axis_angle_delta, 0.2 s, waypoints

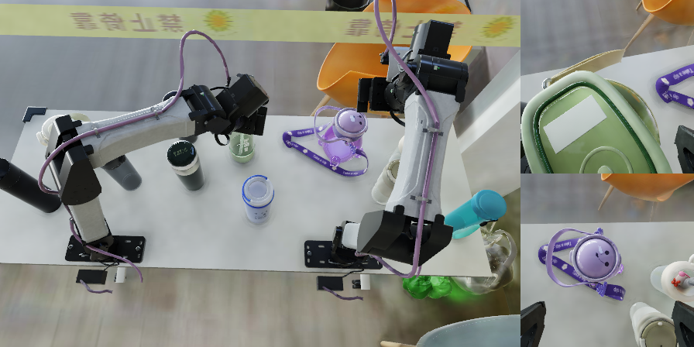R 285 -358 324, 49 0 -87, -2 -100 -1, 90. L 313 -38 218, 62 -13 -78, -20 -98 1, 90. Camera -177 -99 926, 42 1 -91, 3 -100 0

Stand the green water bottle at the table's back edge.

left position: 0.6 0.5 -0.5; rotation: 0.67 -0.19 0.72 1.0; gripper: 3.2
